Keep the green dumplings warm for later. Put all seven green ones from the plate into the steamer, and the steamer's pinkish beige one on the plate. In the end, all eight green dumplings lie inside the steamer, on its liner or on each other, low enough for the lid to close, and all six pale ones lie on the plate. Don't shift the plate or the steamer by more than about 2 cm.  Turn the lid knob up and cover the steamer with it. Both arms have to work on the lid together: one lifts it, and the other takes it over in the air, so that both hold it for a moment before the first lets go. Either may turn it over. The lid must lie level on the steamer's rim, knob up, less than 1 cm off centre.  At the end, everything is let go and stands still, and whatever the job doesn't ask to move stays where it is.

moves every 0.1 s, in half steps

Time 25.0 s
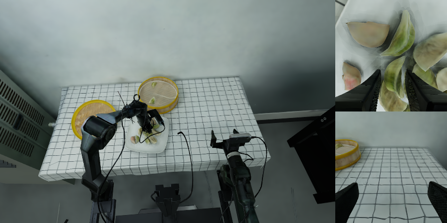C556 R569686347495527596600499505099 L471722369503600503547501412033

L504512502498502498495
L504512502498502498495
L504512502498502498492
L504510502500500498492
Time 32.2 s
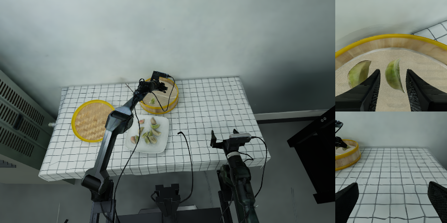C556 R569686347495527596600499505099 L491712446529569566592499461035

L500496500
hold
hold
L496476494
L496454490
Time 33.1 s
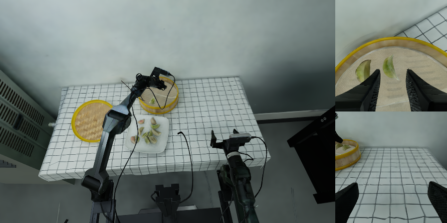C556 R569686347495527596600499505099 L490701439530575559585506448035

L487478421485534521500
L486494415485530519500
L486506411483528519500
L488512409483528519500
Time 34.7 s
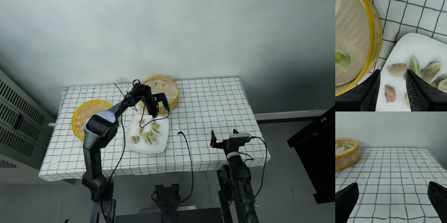C556 R569686347495527596600499505099 L484701385517598514526510404035

L492534452487522515500
L492536450487522515500
L494528462489516512500
L493528468490514510500
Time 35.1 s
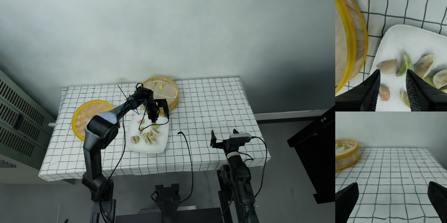C556 R569686347495527596600499505099 L484705379512599510517508402035

L493526472492512510500
L493528472492514510500
L493528474492512510500
L495526476492510510500
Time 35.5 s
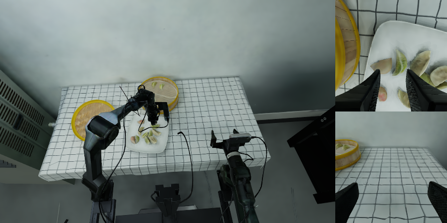C556 R569686347495527596600499505099 L484707377509599508510507401035

L495526478492510508500
L493528476490510508500
L493530476490508510500
L493526480492506508500
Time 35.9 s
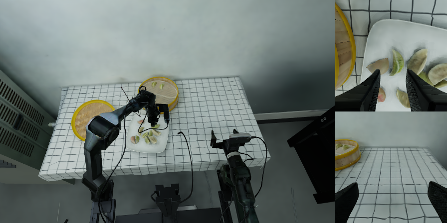C556 R569686347495527596600499505099 L484708375507600506506506400035

L495524484492504506500
L495522486492502506500
L494520490492502504500
L494520490492502504500
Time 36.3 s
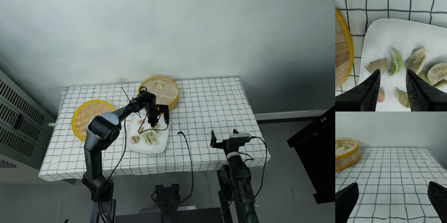C556 R569686347495527596600499505099 L483709374506600506505505400035

L494518490492502504500
L494516492494500504500
L496510494
L498504496
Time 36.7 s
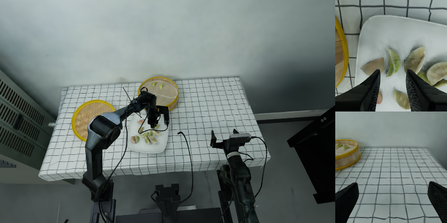C556 R569686347495527596600499505099 L483711373505600503504503400035

hold
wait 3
L502516498500500500495
L502532496500498500495
L504528498500498500492
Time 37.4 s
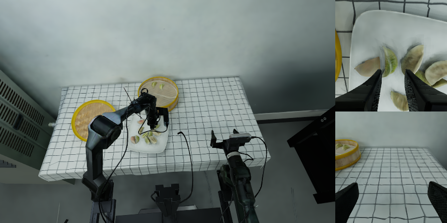C556 R569686347495527596600499505099 L482713372503600501504501400031

L506530502502498498494
L508526506
L508528506
L508518506
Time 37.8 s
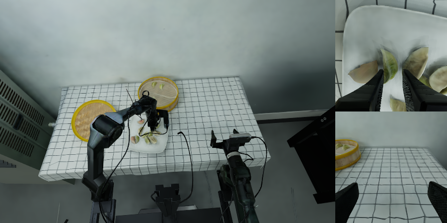C556 R569686347495527596600499505099 L482718372503600501504501400025

L510516506
L508518504
L508520502
L506522500
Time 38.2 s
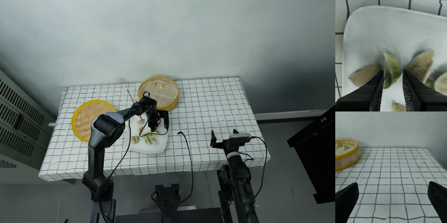C556 R569686347495527596600499505099 L482720373504600502505502400025

L506522500
L506518498
L504514498
L504510496
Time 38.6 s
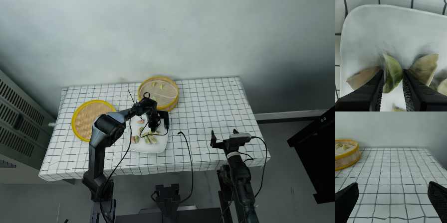C556 R569686347495527596600499505099 L482722373504600502505502400025

L504508496500500498495
L504508496500500498495
L504506498500500498492
L504506496500500500492
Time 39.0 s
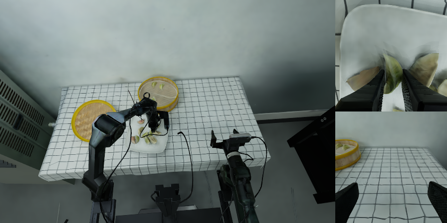C556 R569686347495527596600499505099 L482722373504600503505503400022

L504506496500500500495
L504506496500500500506
L504506498
L504506498
L504504498
L504504496
L504504498
L504504498
L504504498
L504504498
L504504498
L504504498
L504504498
L504504498
L504504498
L502480496
L502456496500498498500
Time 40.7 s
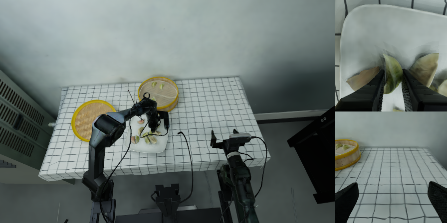C556 R569686347495527596600499505099 L482722373504600503505503400022

L504432500502488492500
L506408508509478484500
L507392530515470479500
L508392544517464475500
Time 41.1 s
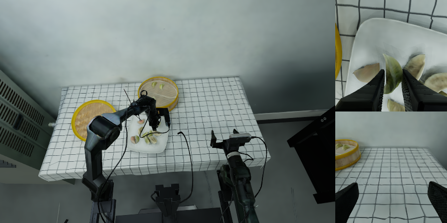C556 R569686347495527596600499505099 L485713372510599506515504401022

L511404565519462473500
L515410577519462473500
L518422589521464473500
L522430597521464475500
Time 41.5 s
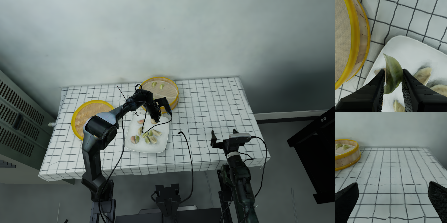C556 R569686347495527596600499505099 L488704382521597515534507406022

L521446603519468477500
L521460603517470479500
L519466603517470479500
L519466603519470479500
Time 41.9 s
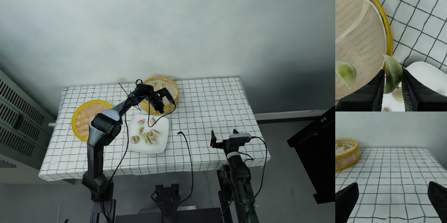C556 R569686347495527596600499505099 L492703394526594523547508412022

L521464605519470479500
L521462605519470479500
L519462605517472479500
L517464603517474481500
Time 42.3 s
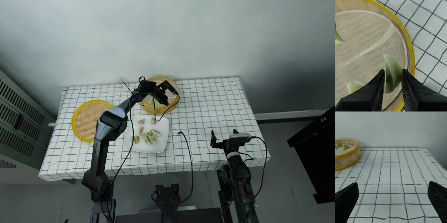C556 R569686347495527596600499505099 L498703409531589534561508421022

L515466603517474481500
L515468603517474481500
L514474601519470479500
L510478597519470479500
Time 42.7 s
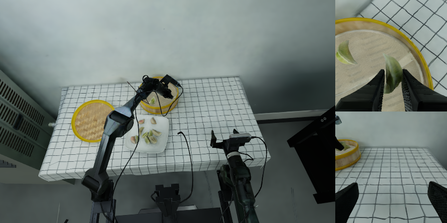C556 R569686347495527596600499505099 L503705421535584541571506429022

L499474572517476485500
L497478564517476485500
L495478558519474485500
L497478558519472483500
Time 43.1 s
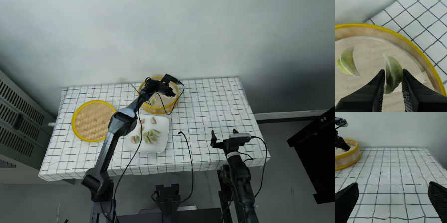C556 R569686347495527596600499505099 L505710430534580550581502441022

L496472546517480487500
L495474534514486491500
L495472528514490493500
L495474524512490495500
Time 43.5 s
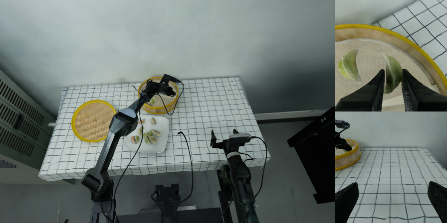C556 R569686347495527596600499505099 L505712434534576555585500448022

L495480520510492494500
L495482518510492496500
L493482518510494496500
L493482520510492496500
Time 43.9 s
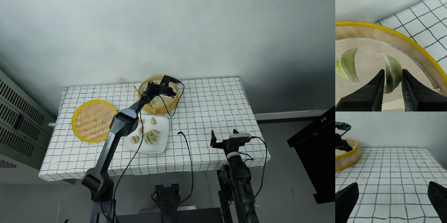C556 R569686347495527596600499505099 L505714434534575557587498451022

L491482518508494498500
L491480514508496498514
L491480512506498500512
L489480514506498500507
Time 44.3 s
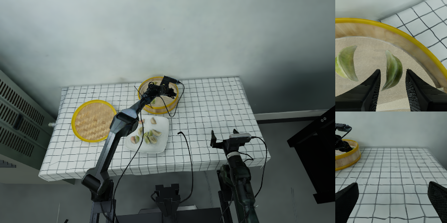C556 R569686347495527596600499505099 L505716435533575558588498452034

L491470514508498500500
L491466516508498500500
L493468514508500500500
L495468512506500498500
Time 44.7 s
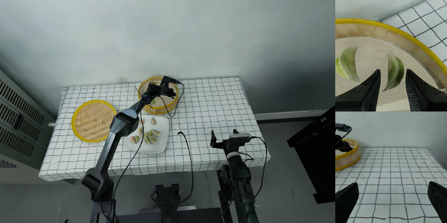C556 R569686347495527596600499505099 L505715435532574559588499452034

L498474508
L498480506
L498488504
L496496502
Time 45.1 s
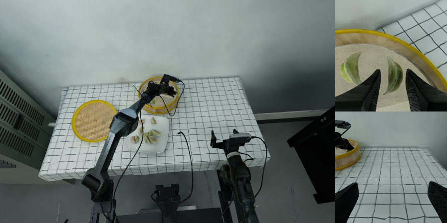C556 R569686347495527596600499505099 L505712436533572560588499452034

L496502500
L498504498
L500504498
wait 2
L498478494
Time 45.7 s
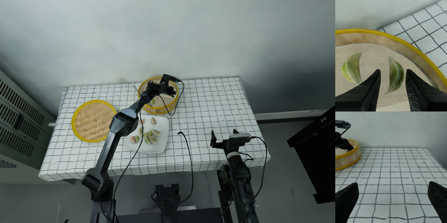C556 R569686347495527596600499505099 L505712436533573560588499452034

L494456490
L491436480494492498500
L487428473490484498500
L480440457482476497500
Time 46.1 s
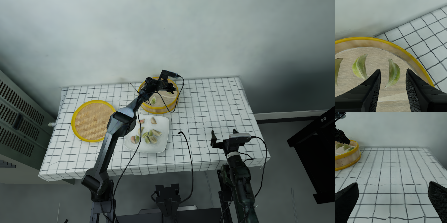C556 R569686347495527596600499505099 L504702434533573560589497455034

L476448447478472499500
L475466431478472499500
L476486419476474501500
L474506413476476501500
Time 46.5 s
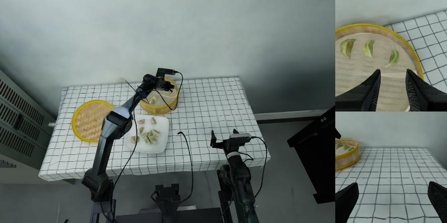C556 R569686347495527596600499505099 L498693424524580555595491472034

L474514413476478501500
L472514415478478501500
L472514415478478501500
L472512415478478501500
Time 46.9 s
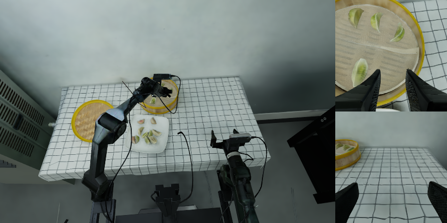C556 R569686347495527596600499505099 L494693412518586548598488483034

L472512415478478501500
L472512413480478503500
L472514413480478503500
L472516413478478503500
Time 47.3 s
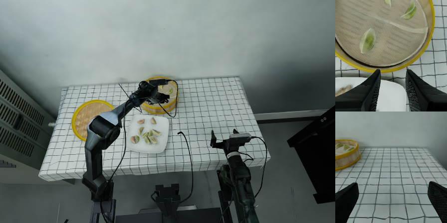C556 R569686347495527596600499505099 L489693396513591539599487499034

L470516413478478503500
L470522413478478503500
L470526413478478501500
L472532415478478501500
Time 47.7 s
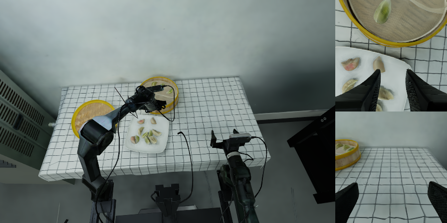C556 R569686347495527596600499505099 L484694385509594532599488510034

L472538415478478501500
L474544415478476501500
L474548415478476501500
L476550417478478501500
